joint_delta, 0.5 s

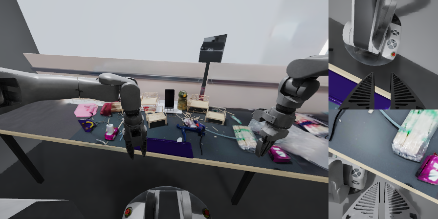R joints 39 -62 -141 -87 102 -70 4, 202 -431 103, 0 0 -100, 29 -96 0, 13. L joints -3 51 100 -108 9 -15 -78, 201 149 84, 0 0 -100, -31 95 0, 44. Base. Camera -239 26 594, 87 0 -50, 1 -100 1

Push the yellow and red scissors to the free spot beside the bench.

R500500500500500500500501 L500500500500500500500501 B524504507
